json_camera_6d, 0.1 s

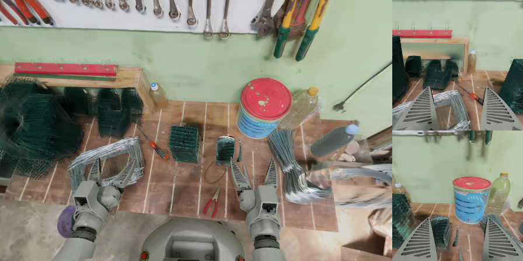R 183 103 665, 7 -67 74, 100 2 -7, 119. L -278 106 708, 4 -66 75, 100 0 -5, 119. Base. Camera 857, -6 -39 -92
{"right": {"position": [0.183, 0.103, 0.665], "rotation": [-0.035, -0.745, -0.666, 0.997, 0.018, -0.072], "gripper": 0.119}, "left": {"position": [-0.278, 0.106, 0.708], "rotation": [-0.033, -0.755, -0.655, 0.999, -0.001, -0.049], "gripper": 0.119}, "base": [0.000, 0.000, 0.000]}

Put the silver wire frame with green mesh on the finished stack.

{"right": {"position": [0.183, 0.104, 0.665], "rotation": [-0.035, -0.745, -0.666, 0.997, 0.018, -0.072], "gripper": 0.119}, "left": {"position": [-0.278, 0.106, 0.708], "rotation": [-0.033, -0.754, -0.656, 0.999, -0.001, -0.049], "gripper": 0.119}, "base": [0.010, 0.000, 0.000]}
